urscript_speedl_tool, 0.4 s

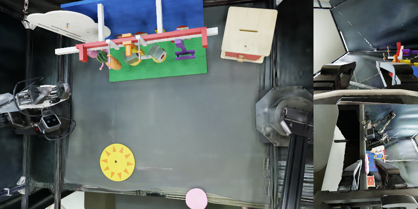R -48 870 -370, -77 0 64, 0 -100 0, 38. L -404 536 75, 87 -48 8, 45 86 24, 40. Camera 875, -23 97 5, 97 23 0

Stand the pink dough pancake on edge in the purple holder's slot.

speedl(in_tool([-0.042, 0.001, 0.020, 0.00, 0.00, 0.00]), a=5) # right
rq_move(102) # right
speedl(in_tool([0.000, 0.000, 0.000, 0.00, 0.00, 0.00]), a=5) # left
rq_move(90) # left
